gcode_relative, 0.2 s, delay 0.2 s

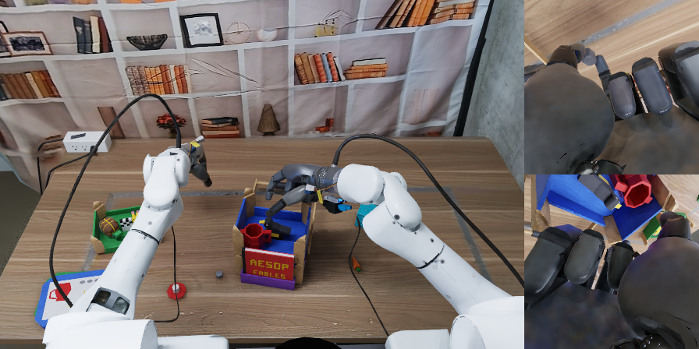R 498 8 229, -15 51 -85, -98 5 20, 50, tips -66 -134 233, -64 -196 232, -28 -136 138, -7 -141 132, 7 -152 120. L 678 178 143, 3 -11 -99, 92 39 -1, 16, tips -60 154 218, -62 180 219, -32 148 126, -15 158 120, 5 162 111. Camera -182 47 963, 73 -2 -68, -4 -100 -1

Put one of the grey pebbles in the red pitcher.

T1 G91 G1 X-2.6 Y-24.5 Z-7.1 A-0.4 B-0.1 C-1.2 S51.7
T2 G91 G1 X-20.2 Y-13.1 Z11.9 A0.1 B-0.1 C-1.9 S12.9
